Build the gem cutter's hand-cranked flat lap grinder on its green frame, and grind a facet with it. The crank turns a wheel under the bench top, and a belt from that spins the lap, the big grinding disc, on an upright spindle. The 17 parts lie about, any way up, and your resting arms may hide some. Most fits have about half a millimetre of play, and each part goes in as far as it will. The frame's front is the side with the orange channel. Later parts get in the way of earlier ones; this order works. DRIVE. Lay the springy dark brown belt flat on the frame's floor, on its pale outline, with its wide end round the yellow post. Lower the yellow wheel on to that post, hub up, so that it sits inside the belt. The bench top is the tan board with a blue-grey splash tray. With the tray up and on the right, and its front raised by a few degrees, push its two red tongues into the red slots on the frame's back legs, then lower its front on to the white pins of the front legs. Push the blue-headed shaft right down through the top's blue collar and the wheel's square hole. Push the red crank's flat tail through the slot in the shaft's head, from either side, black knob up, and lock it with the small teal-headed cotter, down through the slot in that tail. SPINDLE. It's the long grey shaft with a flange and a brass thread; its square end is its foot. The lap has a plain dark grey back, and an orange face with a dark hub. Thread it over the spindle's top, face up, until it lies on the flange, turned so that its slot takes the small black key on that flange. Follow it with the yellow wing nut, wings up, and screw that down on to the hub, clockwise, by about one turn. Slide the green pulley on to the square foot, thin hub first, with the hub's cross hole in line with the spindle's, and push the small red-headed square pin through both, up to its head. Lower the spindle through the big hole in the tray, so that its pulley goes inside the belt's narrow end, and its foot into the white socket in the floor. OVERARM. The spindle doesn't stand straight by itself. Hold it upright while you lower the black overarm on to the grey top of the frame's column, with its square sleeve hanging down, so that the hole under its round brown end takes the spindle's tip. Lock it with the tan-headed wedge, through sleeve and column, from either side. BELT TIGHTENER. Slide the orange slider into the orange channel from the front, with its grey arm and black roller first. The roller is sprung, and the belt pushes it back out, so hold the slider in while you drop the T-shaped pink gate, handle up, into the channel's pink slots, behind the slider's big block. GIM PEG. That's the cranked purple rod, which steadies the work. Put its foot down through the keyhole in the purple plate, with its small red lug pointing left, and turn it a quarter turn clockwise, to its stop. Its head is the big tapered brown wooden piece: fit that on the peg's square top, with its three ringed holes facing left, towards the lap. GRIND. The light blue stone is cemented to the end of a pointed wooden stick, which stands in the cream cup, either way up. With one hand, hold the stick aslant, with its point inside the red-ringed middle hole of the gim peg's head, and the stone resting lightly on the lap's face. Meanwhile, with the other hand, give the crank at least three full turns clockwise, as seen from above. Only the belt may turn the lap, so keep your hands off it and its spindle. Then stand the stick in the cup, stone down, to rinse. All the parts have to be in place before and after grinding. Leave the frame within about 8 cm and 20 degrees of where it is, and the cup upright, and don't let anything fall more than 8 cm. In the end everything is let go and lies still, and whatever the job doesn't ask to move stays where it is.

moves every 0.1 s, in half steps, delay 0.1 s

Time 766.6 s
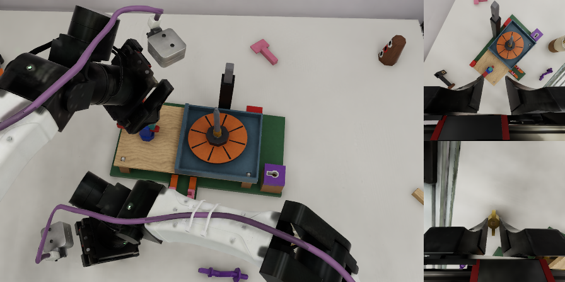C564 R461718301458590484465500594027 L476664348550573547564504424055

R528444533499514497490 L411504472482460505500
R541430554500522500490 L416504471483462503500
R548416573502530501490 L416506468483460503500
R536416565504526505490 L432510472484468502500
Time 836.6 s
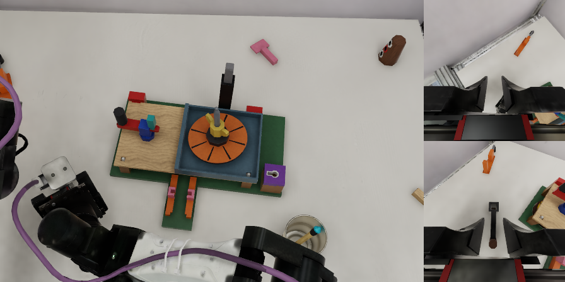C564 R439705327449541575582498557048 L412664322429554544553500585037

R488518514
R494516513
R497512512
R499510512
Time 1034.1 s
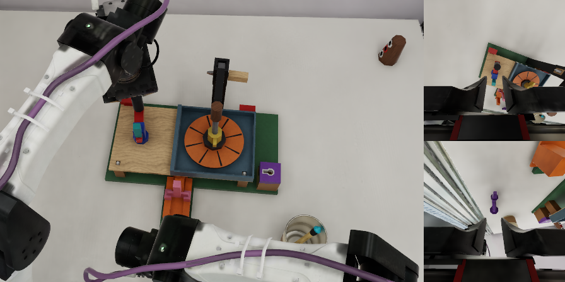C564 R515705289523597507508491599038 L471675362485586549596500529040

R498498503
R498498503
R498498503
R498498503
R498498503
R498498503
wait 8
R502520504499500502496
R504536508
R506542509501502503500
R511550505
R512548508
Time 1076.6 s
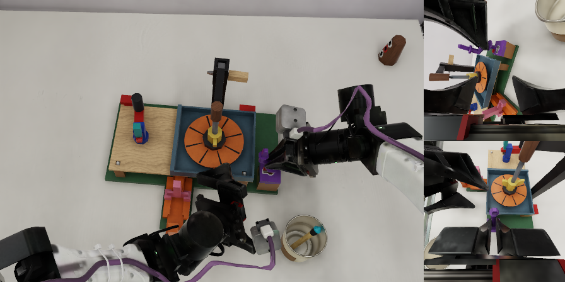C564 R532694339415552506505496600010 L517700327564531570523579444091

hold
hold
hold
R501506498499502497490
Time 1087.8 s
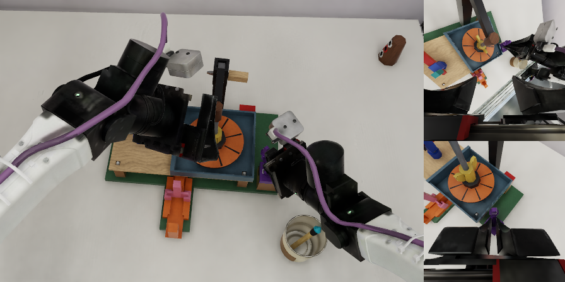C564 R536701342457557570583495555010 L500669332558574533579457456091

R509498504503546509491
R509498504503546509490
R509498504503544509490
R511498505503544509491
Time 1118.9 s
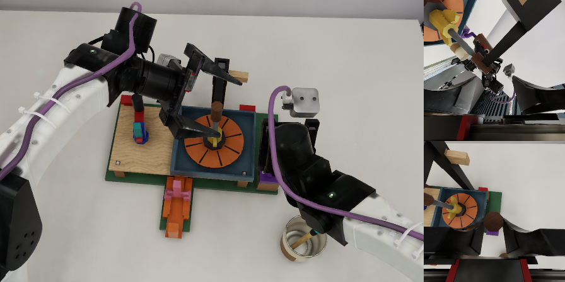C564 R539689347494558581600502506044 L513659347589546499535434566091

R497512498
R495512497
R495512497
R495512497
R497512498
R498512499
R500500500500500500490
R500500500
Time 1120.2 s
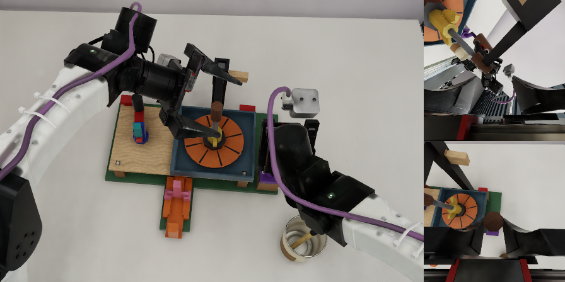C564 R540689347495557582600502505063 L513659347589546499535434566091

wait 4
R499498494
R498496492
R500496493
R500496493
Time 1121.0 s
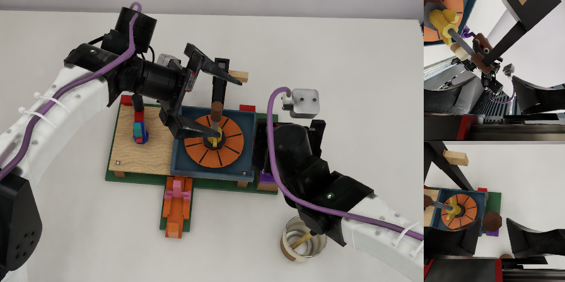C564 R540689347495557582600502505065 L513659347589546499535434566091

R500496493
R500496493
R502496494
R502496494
R500496493
R501496496
R499494497
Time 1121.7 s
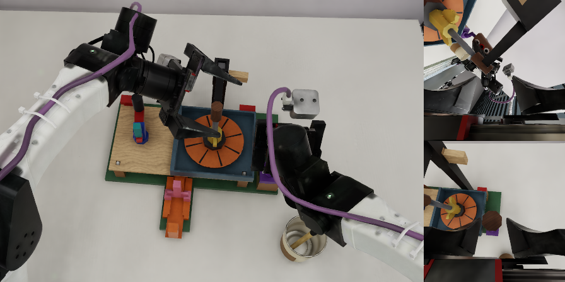C564 R540690347495558581600501505065 L513659347589546499535434566091

R500494500
R500494500
hold
hold
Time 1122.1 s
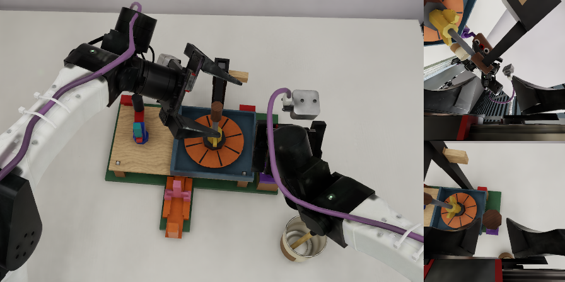C564 R540689346495558581600502505065 L513659347589546499535434566091

hold
R501490488 L487488477508504498500
R499482476 L471474454515508496500
R502476465 L458464433523512494500
R502456468 L451472419529516493500
R502444475 L451488412531518494500
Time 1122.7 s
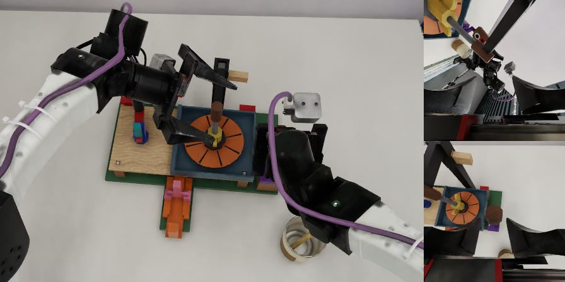C564 R539685342493556582600503506065 L509653341590544501535427558091

R502436482 L456512411529520496500
R500416493 L462530417528522497500
R503410495 L467534423531522497500
R506406494 L469536424534522496500
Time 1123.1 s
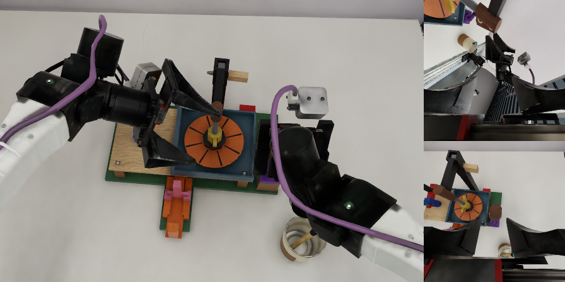C564 R538675341494556582600503506065 L503653328590543501538420546091

R506436494 L479530445524516497500
R510440492495500497500 L482532447526518498500
R513440492493500496500 L486536450528518497500
R513420494495502497500 L483552436530520498500
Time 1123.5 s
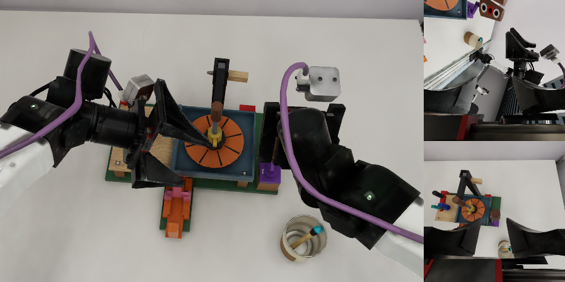C564 R539662340494556582600502505065 L498656319590543501541414531091

R508436498 L488542449522518500500
R508444503495502497500 L491540453526518501500
R508456506491500492500 L493544457528518502500
R505436511491500492500 L491560446529520503500
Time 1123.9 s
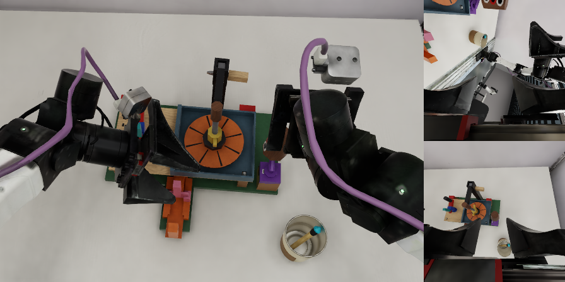C564 R540650339493555584600504505065 L496659312590543501542411519091

R502452511493500496500 L489572437536522507460
R503484507492500494500 L489578437544524510460
R502518504489500491500 L492584444549526513460
R501524506489500491500 L494590451550528514488
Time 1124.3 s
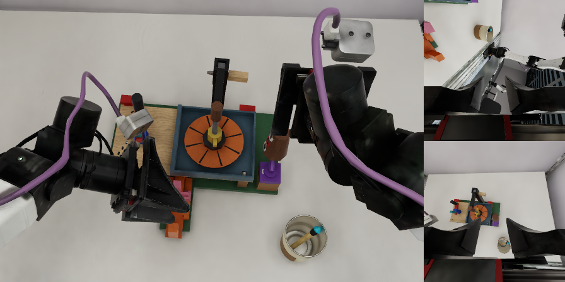C564 R540640340493554584600505505065 L494666302590544499544410500051

R498516511492500494500 L497590464551528517492
R498510511 L500592471552526520500
R498506511 L505586482552526523500
R497504505 L508580488551526524500
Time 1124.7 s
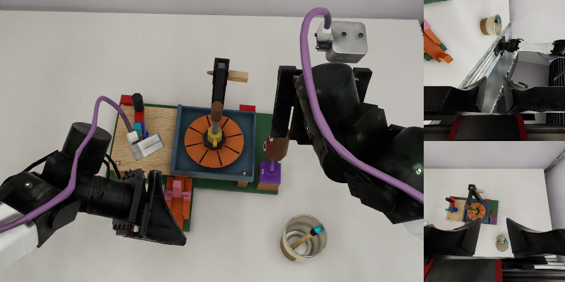C564 R540643340495557582600502504065 L493676294587550497548416474041

R496500502 L514572500550524526500
R496498499 L517570507549524528500
R497498501 L528566516548522529500
L535562526548522532500
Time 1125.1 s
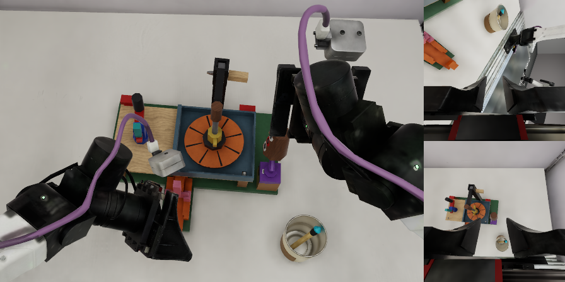C564 R540643341495558581600502505065 L496682292582558499549429449041

L551550539548520532500
L564536548551520532500
L578526549549518531500
L583526548548514529500
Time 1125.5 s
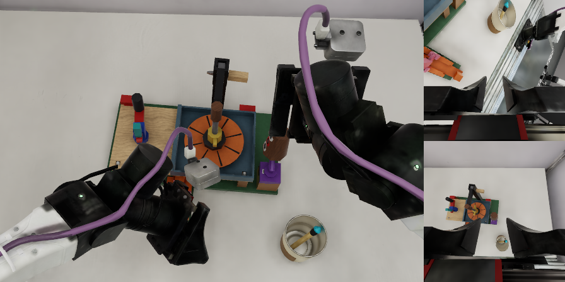C564 R540643340495558581600502505065 L505687294573569503549451428041

L566526542538510526500
L565528536535506526500
L569528534531504526500
L582526528533504527500
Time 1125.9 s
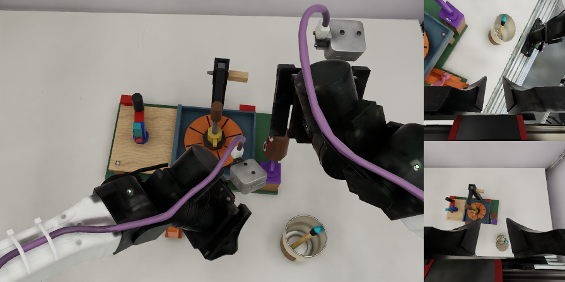C564 R540643340495558581600502505065 L517686299568573511547469418041

L557530519523502523500
L552536516522500524500
L554538512521498523500
L573534513523498523500
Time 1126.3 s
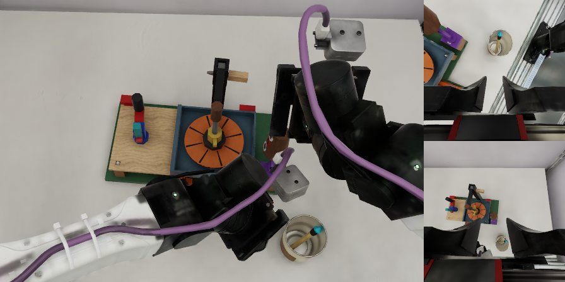C564 R540643340495558581600502505065 L527686300564575517547479414041

L560538507518500519500
L545544504516498520500
L533544508512496518500
L535540509513496516500
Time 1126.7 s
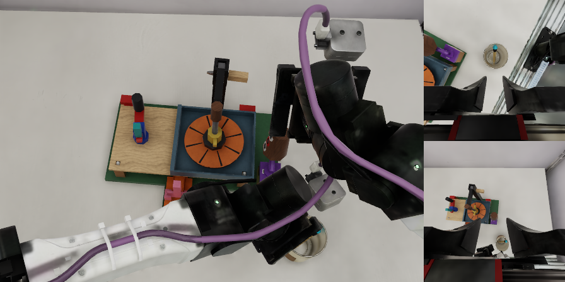C564 R540643340495558581600502505065 L538687300561576523546489412041

L533542505512496515500
L526544501510498514500
L521542502507496514500
L517538504506496513500
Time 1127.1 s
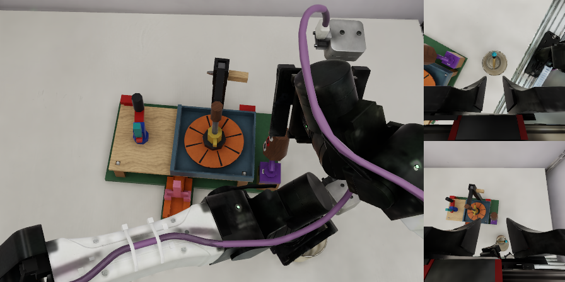C564 R540643340495558581600502505065 L543689300560575526546493412041

L518536505507496512500
L516538501507496512500
L516542501506498513500
L512542501504498512500
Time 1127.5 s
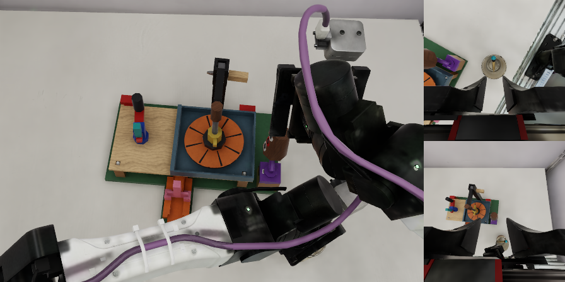C564 R540643340495558581600502505065 L546689300560575528547496412041

L508540503504498512500
L501538503502496511500
L499536502502496511500
L499536502502498511500
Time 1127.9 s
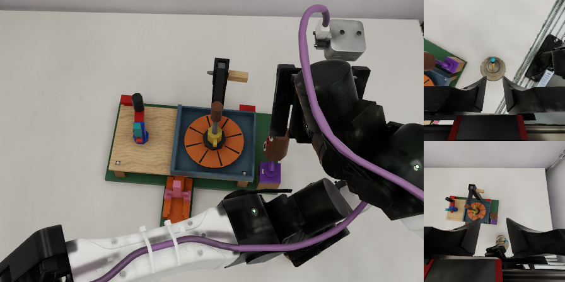C564 R540643340495558581600502505065 L547689300559575528547496412041

L500536500502498511500
L500534500501498510500
L498524499500498507500
L497508501
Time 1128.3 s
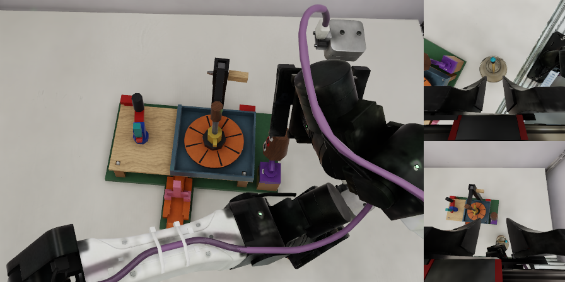C564 R540643340495558581600502505065 L547694300555578529547499412041

L499496502
L502492501
L502492501
L502492501
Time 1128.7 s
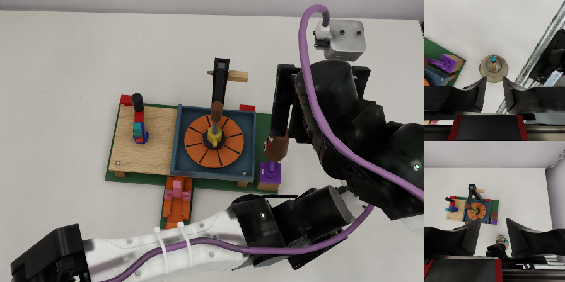C564 R540643340495558581600502505065 L547695300555578529548499412041

L500494500
L500494500
L500496500
L500496500
L500496500
L500496500
L500496500
L500496500
L500496500
L500496500
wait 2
L500496500500500500481
L500496500500500500481
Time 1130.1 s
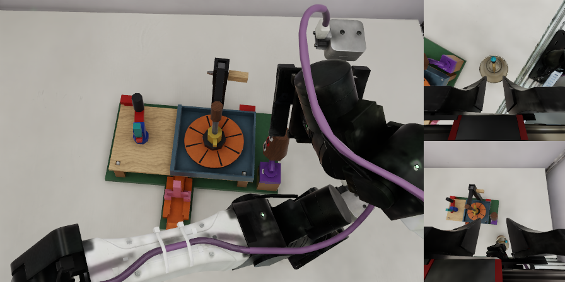C564 R540643341495558581600502505065 L547694300555578529548499412037

L500496500500500500486
hold
hold
hold
